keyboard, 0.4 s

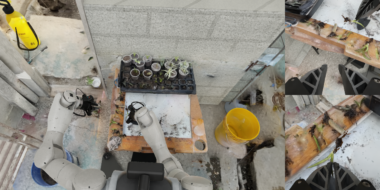R -67 1232 496, -42 82 39, 69 1 73, 5. L -286 1154 521, 52 83 20, 35 0 -94, 21. Camera 1296, 1 88 47, 100 -2 0

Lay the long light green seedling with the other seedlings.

R> a25 r10 s6 i5 q25 j1 x4
